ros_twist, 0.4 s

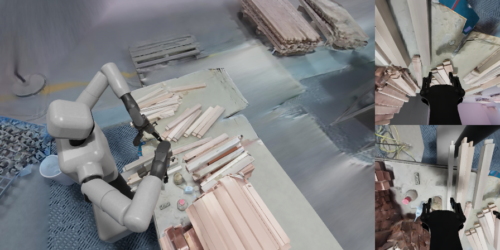R 299 -220 142, -14 0 -99, 0 100 0, 61. L 386 56 98, 33 4 -94, -11 99 0, 55. Camera 247 -653 1238, 25 51 -82, 89 -45 -1

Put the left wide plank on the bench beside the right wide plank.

right_twist: {linear: {x: 0.000, y: 0.000, z: 0.000}, angular: {x: 0.00, y: 0.00, z: 0.00}}
right_gripper: {position: 0.062}
left_twist: {linear: {x: 0.241, y: 0.132, z: 0.011}, angular: {x: 0.01, y: -0.05, z: 0.15}}
left_gripper: {position: 0.056}
